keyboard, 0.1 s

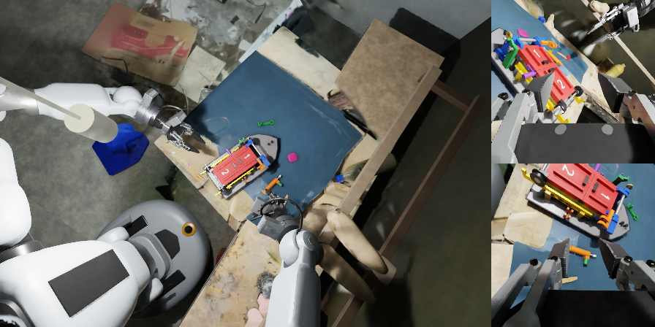R 68 908 7, -23 85 47, 46 -33 82, 39. L -164 906 184, 83 24 -51, -27 -64 -72, 59. Camera 1087, 0 99 13, 100 0 0

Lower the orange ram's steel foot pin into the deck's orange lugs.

R> d4 f3 w5 k1 q4 l2 x1
